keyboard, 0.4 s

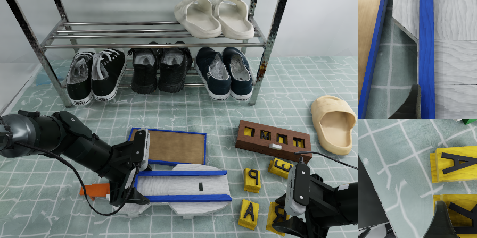R 206 458 170, -45 87 21, 41 -1 91, 47. L -80 468 243, 55 83 0, 1 0 -100, 74. Camera 527, 0 72 69, 100 0 0

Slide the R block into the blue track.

R> a16 w28 k1 q15 x43 L> x23
